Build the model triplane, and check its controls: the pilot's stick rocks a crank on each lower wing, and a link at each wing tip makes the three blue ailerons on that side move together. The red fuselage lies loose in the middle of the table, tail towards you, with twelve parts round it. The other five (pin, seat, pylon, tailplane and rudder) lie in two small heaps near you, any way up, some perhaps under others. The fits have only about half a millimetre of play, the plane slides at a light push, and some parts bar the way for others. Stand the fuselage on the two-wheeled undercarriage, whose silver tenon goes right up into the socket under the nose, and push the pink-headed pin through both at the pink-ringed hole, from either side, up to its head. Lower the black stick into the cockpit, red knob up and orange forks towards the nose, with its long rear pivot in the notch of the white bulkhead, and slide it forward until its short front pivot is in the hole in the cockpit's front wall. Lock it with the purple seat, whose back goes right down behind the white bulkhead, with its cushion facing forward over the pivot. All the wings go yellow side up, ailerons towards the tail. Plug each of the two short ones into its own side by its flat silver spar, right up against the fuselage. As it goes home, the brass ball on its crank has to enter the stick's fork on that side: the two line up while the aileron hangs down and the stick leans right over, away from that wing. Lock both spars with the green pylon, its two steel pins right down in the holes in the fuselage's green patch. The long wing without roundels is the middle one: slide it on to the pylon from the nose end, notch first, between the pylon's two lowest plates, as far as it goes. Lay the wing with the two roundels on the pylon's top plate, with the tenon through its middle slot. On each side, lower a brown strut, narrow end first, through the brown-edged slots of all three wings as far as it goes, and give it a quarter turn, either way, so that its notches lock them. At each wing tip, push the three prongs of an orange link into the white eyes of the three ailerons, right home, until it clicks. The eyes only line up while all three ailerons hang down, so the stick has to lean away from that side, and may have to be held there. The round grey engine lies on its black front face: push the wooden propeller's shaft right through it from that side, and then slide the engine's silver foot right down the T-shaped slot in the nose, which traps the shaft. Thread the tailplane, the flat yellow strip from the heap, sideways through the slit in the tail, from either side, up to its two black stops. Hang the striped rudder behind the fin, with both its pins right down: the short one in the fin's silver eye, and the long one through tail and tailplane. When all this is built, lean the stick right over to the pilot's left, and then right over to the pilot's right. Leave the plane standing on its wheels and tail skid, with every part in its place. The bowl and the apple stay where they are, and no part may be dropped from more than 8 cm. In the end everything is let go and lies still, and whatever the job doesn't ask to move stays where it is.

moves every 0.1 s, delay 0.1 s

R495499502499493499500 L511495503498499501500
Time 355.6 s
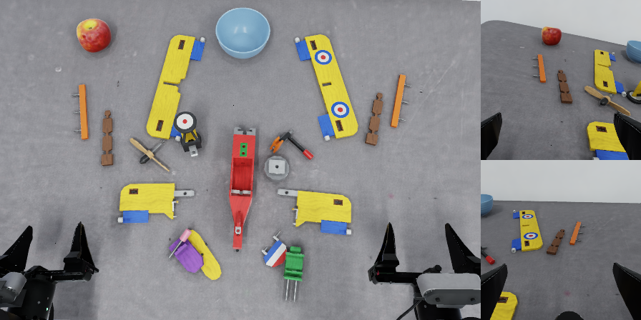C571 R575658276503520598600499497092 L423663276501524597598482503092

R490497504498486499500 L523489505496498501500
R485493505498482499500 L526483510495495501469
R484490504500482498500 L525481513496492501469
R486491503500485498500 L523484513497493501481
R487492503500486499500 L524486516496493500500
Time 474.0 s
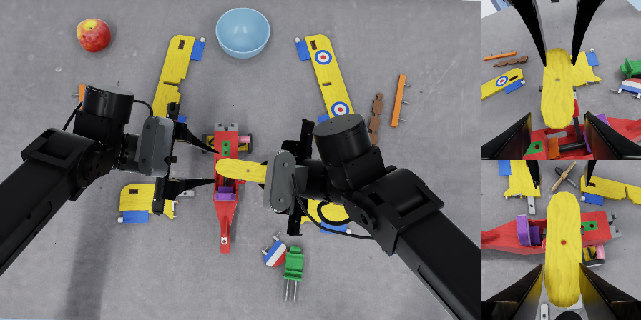C571 R510653296440574531514472595031 L493650298589546501485532407044

L507506500
L506506501
L507507501
L505506500
L505505500
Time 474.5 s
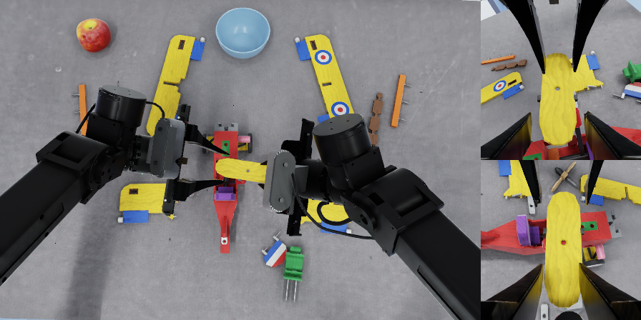C571 R510653296440574531514472595031 L496652298589546501484532406044

L506506501
L506506501
L503505501
L500503501
L500503501500499501477
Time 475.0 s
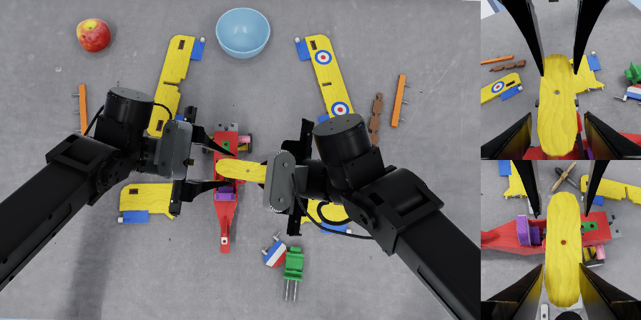C571 R510653296440574531514472595031 L498653298589546501484532406044

L500503500500499501477
L500502500500499501486
L500501500500499501489
L500502501500499501489
L500502500500499501489
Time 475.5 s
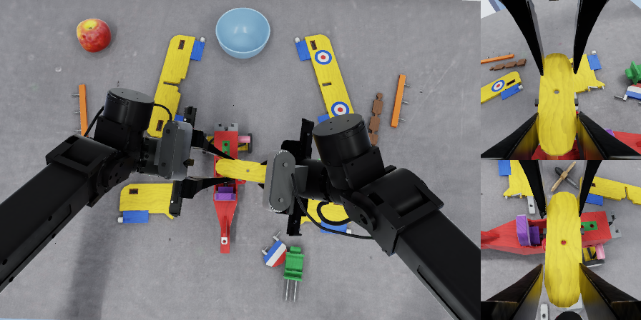C571 R510653296440574531514472595031 L498653298589546501485532406032

hold
hold
hold
hold
R500500500500500500514
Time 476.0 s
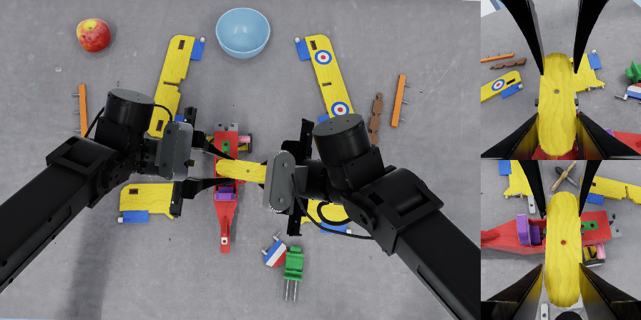C571 R510653296440574531514472595031 L498653298588547502485532406032

R500500500500500500510
R500500499500500500506
L501497499
R505495497 L501497499
R509489494 L501497499
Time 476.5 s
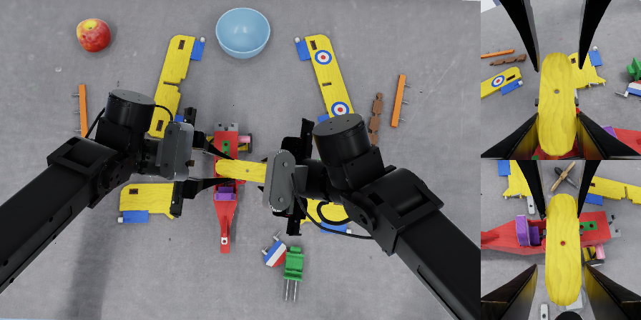C571 R511653296440574531515472595041 L498654299588548503486531406032

R514484492 L501497499
R516482492 L500498500
R511490493
R505498496
R502502498
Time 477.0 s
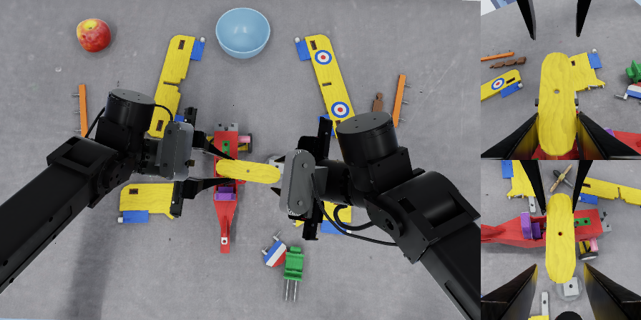C571 R515646293440574531515472595041 L498653298588547502485531406032

R501501498
R501501498
R501501498
hold
hold
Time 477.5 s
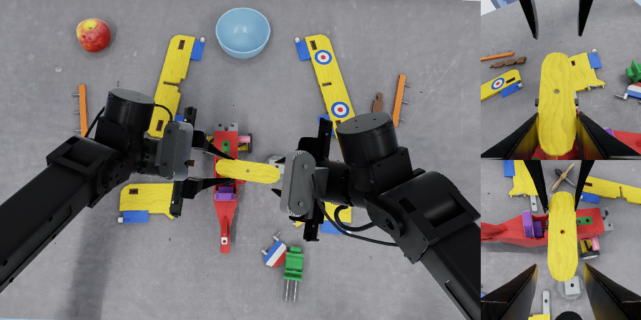C571 R516647293440574531515472595041 L498653298588547502486531406032

hold
L491499494499499500490
R499500500 L482498489
L473501482498498500490
L469505478497497500490
R495503504493508499500 L465511474496497501490
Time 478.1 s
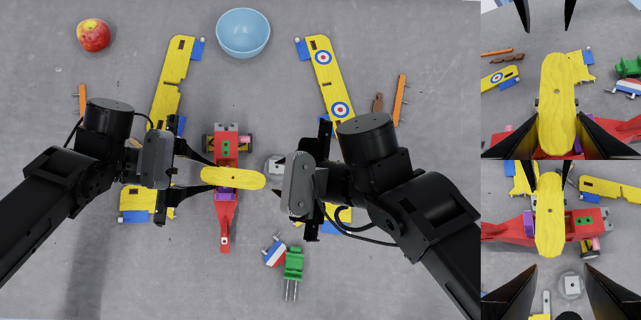C571 R516647293440574531514472595041 L488653293588547504489530405032

R491505507486515498500 L464516472496497501490
R488508510480523497517 L466522471496496501490
R488511510477528496517 L470525472496496500490
R488512509477531495509 L476526476497497500490
R488513509478533495500 L480526480498498500490
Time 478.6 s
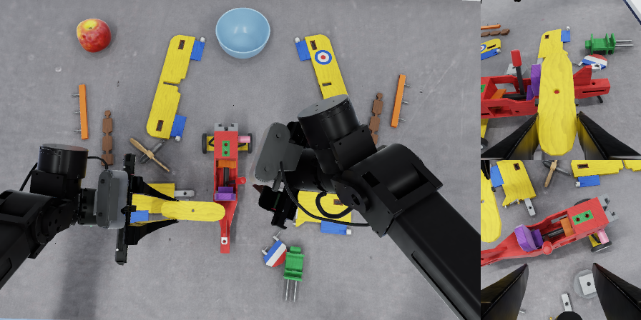C571 R509650297453584525544498590057 L473663280587548507496522403032

R488513508481533494500 L486528482499498500490
R489513508483532493500 L489530483499498500490
R490513507485530493500 L494526488499498500490
R492513506488529493500 L498521493
R493513504490527493500 L500515496
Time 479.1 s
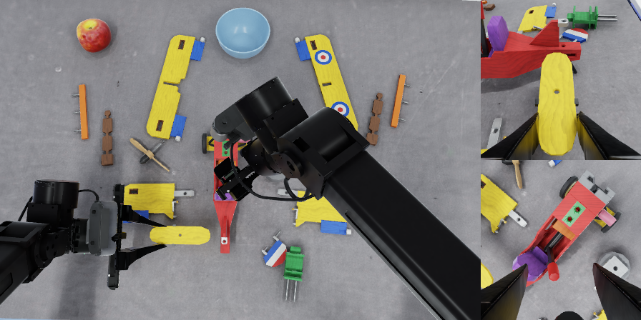C571 R502655300472594520580512559057 L468676273587549508499519402032

R493512504492526493500 L500511496500499500490
R494512504494525493500 L500507497
R494512504495524492500 L500505498
R495511503496523492500 L500503498
R496511502497522492500 L500502498
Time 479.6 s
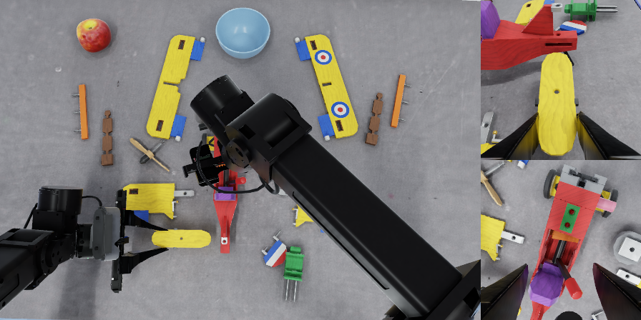C571 R496659302487598517596509525057 L468679273587549509499520402032

R498510502499519493500 L500502498
R499509503500516494500 L499502498
R501507503500512495500 L500501498
R502506503501509495500 L500501498
R503505502501506496500
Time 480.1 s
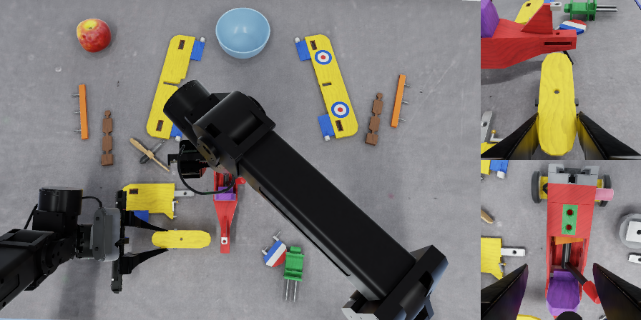C571 R494661302496598517600504504057 L468680272587549509500519402032

R502505502501504496500
R503504503501503496500
R504504503501502497500
R504504502501501497500
R503503503501501497500
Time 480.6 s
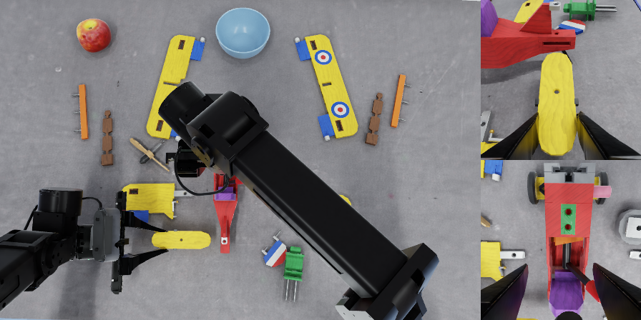C571 R494662302498599517600502501057 L468680272587549509500519402032

R502501503
R502502501
hold
hold
hold
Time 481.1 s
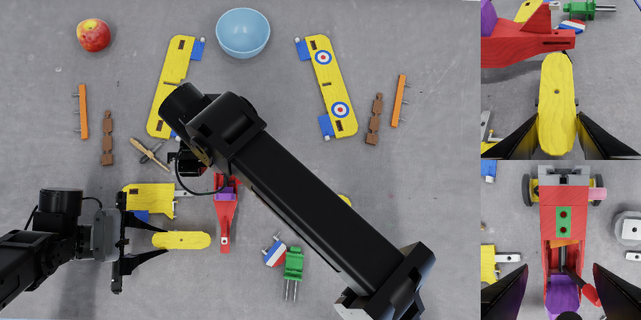C571 R495663302500598518600500500057 L468680272587549509500519402032

hold
R499508502
R499516504
R499519505
R499517506
R499510504
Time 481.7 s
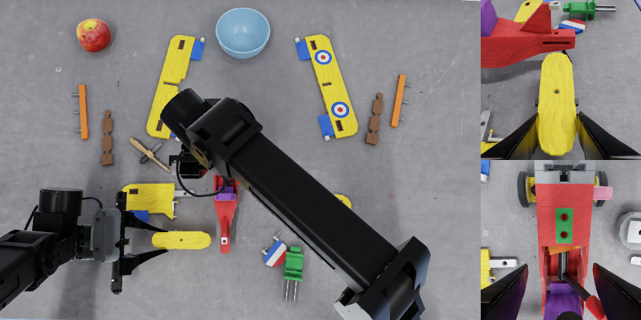C571 R494669303500598518600500500057 L468680272587549509500519402032

R500509503
R500509503
R500507503
R500503503 L503500500
R500502502 L506500500
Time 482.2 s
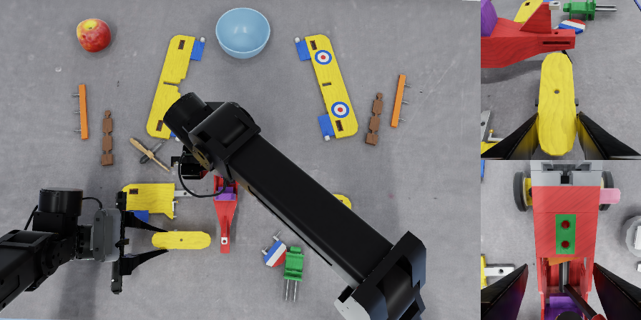C571 R494672304500598518600500500057 L468680272587549509499519402032

L507499501
L507499502
L506500502499499500490
R500500501500499500475 L503500501
R500500501500500500475
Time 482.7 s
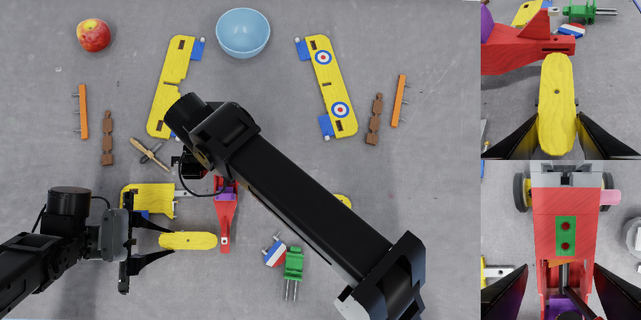C571 R494672304500598518600500500046 L471680272587549509500518402032

R500500500500500500486
R500500500500500500489
R500500500500500500489
R500500500500500500489
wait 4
L501500501
L502500501
L502499501
L502500501
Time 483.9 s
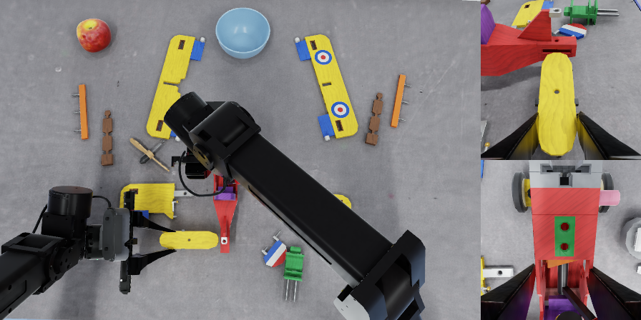C571 R494672304500598518600500500044 L472680272587549509500518402032

L502500500
L502500500
L502500500
L502500501
L502500500
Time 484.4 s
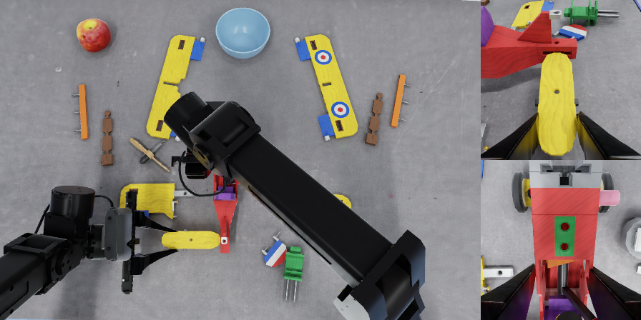C571 R494672304500598518600500500044 L473680272587549509500518402032

L502500500
L503500500
L503500500
hold
hold
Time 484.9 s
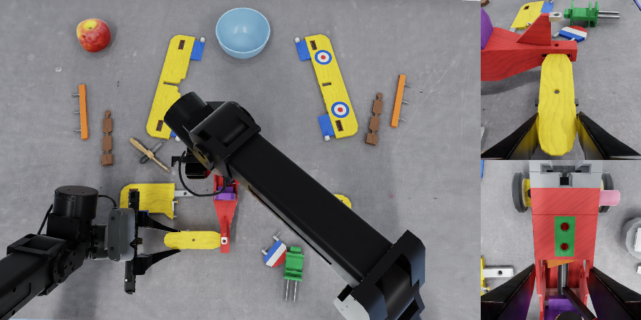C571 R494672304500598518600500500044 L474680272587549509500518402032

hold
hold
L503499500
L506499500
L510499500500500499490
L512499501
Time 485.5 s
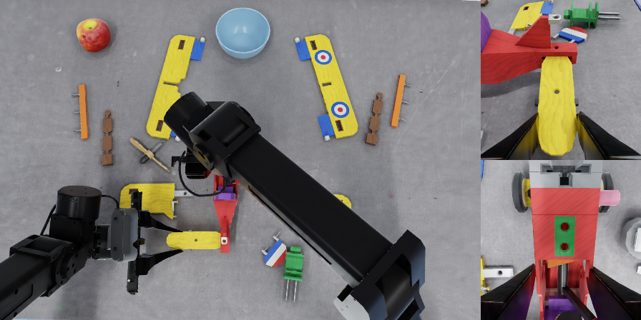C571 R494672304500598518600500500044 L476680272587549509500518402032

L513499501
L514499501
L515499500
L514499500
L514499500
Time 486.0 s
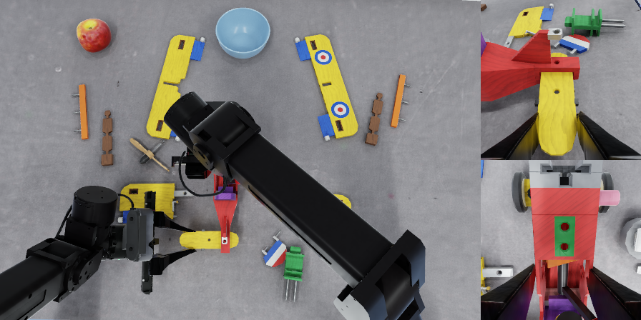C571 R495672304500598518600499500044 L482680272587549509500518402032

L513499500
L509499500
L508499500
L508499500
L507499500
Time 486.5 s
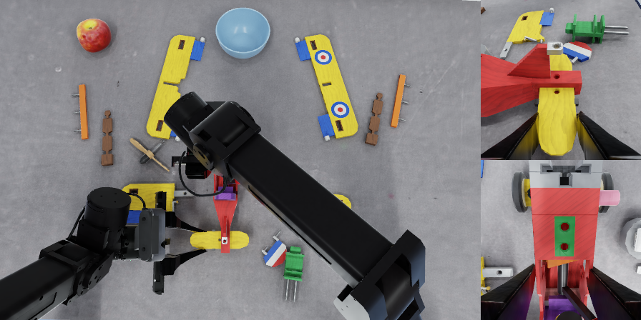C571 R495672304500598518600499500044 L486680272587549510501518402032

L507498500
L508498500500501499490
L506498500
L504498500
L501499500
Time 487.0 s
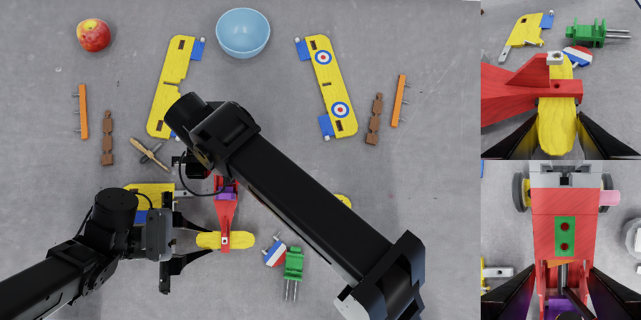C571 R495672304500598518600499500044 L488680272587549509501518402032

L500500500
hold
hold
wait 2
L500500500500500500514
L500500500500499500514
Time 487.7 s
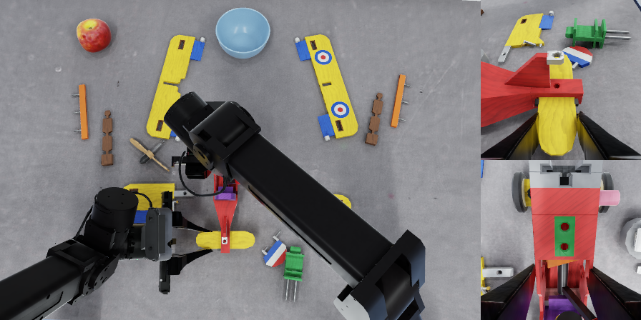C571 R495672304500598518600499500044 L488680272587548509501517402034

L500500500500499500510
hold
R500500500500499500514 L492496499
R500500500500499500514 L485492498
R500500500500499500510 L479490501498498502500
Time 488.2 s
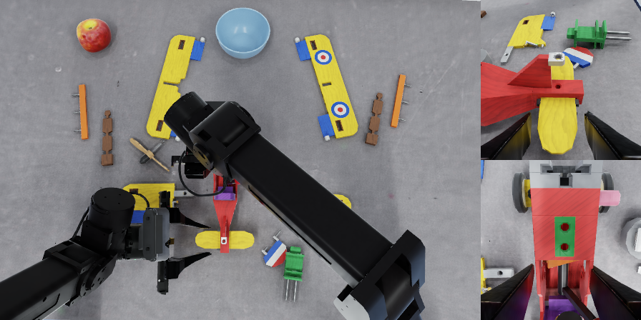C571 R494672304500598518600500500055 L486678272587548511502518402044

L476489503497496503500
R501491498 L475490514495490505500
R501482496 L475492521493485507500
R502477496499496501500 L471496531490478510486
R504477496497494502500 L467499537488474512486
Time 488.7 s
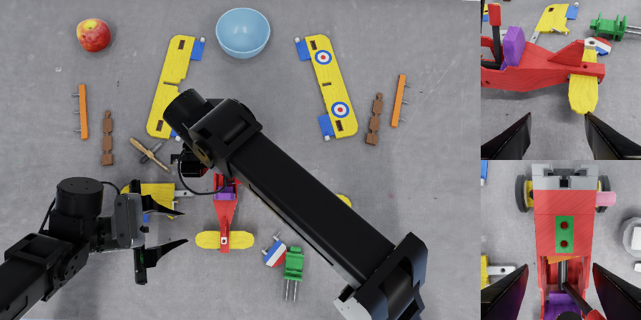C571 R494668304500598518600500501056 L474673280580556522519512402039

R507484499495489505500 L464504541487471513492
R510490502494485507500 L462508543486469514500
R511496504494482509500 L462514543486469514500
R510498505495480511500 L462516542486469514500
R508500505497479513510 L467516534488474511500
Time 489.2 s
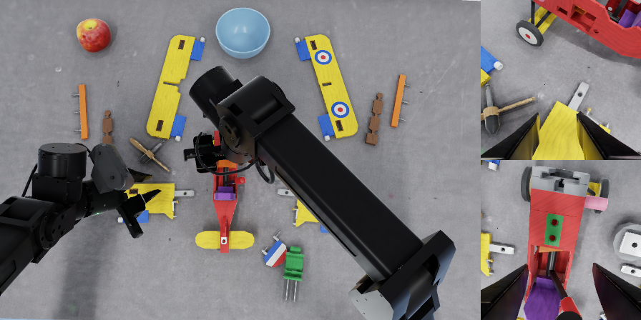C571 R499665305486599506597513521056 L458676301551577539560502420031

R508501505499479514510 L473515527491478509500
R508501505501479515506 L481512518494485506500
R507501505503480515500 L486508513496489505500
R507502505504481516500 L490504509498492503500
R507502504505482516500 L493503506499494503500
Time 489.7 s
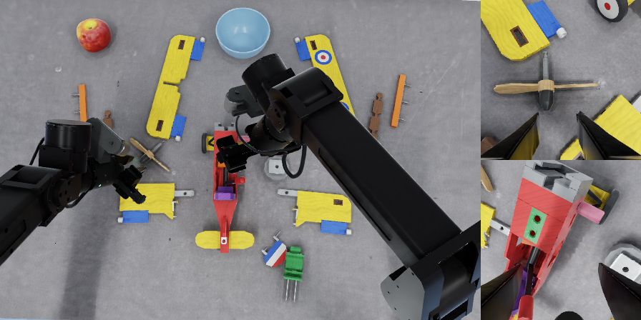C571 R505669307464593497582533546066 L450681310534584541576501435031

R507502504507482516500 L495501504499497502500
R507501504508483516500 L497500503
R507501504510483517500 L498500502
R508501504511483518500 L498500501
R510502504514483520500 L498500501
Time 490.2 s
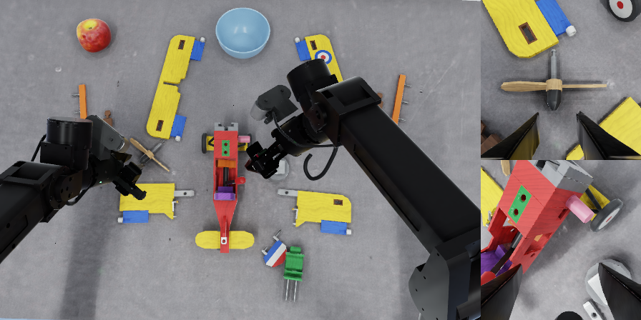C571 R511673308444583495560544567066 L449682310533585541577501436031

R511502503517482521500 L498499502
R512502503520483521500 L498499502
R511502503521484521500
R510502502521486520500
R510502501521487518500
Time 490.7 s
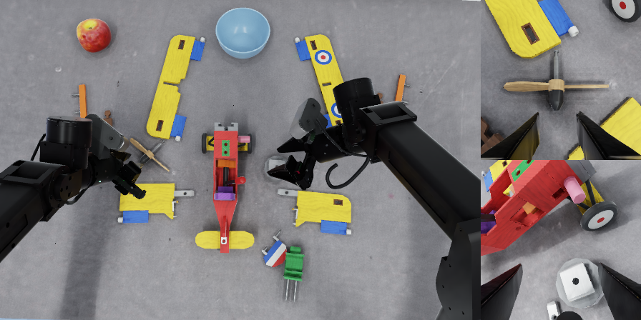C571 R519678309423564499530538587066 L449681311532585541577502437031

R509502500520489516500
R509503500519491515500
R509506499519492515500
R510507498519493514500
R508506498518494512500
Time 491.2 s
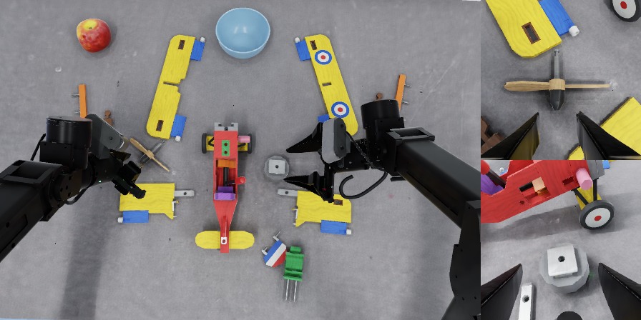C571 R525683309412546505514516598066 L449681311532585541577502437031

R506504498515495510500
R504501499511496508500
R502500499508497507500
R501498498506498505500
R500498498504498504500
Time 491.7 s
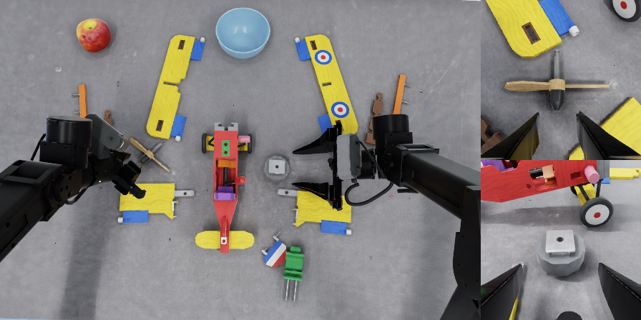C571 R528685308408537508509501600066 L449681311532585541577502437031

R499497498502498503500
R499496498501499503500
R499496498
R498496499
R498495499
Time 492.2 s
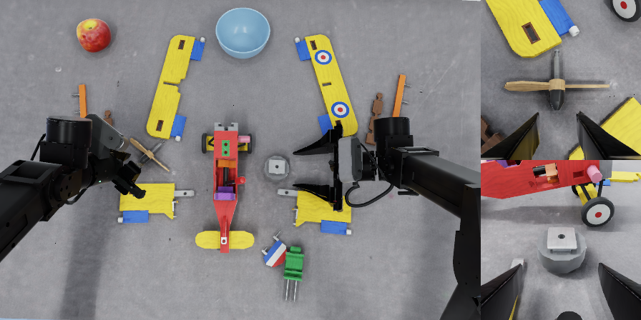C571 R528686308407536508508499600066 L449681311532585541577502437031

R499496499
R499498499
hold
hold
hold
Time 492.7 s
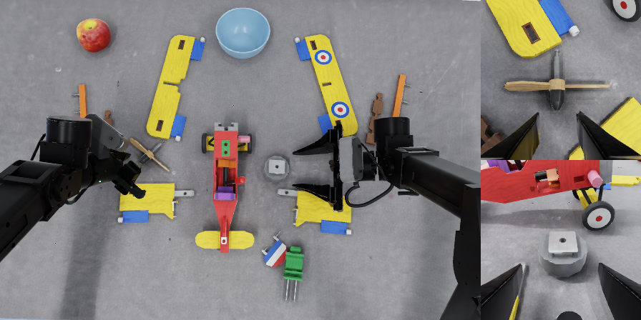C571 R528685308406534508508499600066 L449681311532585541577502437031

R492502501 L503507503
R485505501 L505514506
R481507502 L507517508
R483509503 L508515509
R486509503 L507512508
R488508503 L506510508
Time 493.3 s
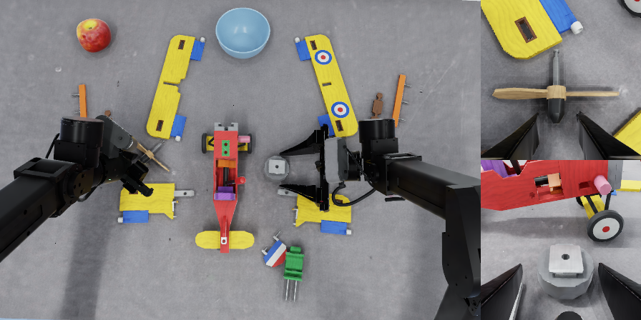C571 R520686308406533507507499600066 L451689313531586540578501437031

R494506503 L504504505
R499506502 L502500503
R501505502500501499473 L502499502501500499475
R501505502500500499473 L502499501501500499475
R501505501500500498484 L501499501501500500488
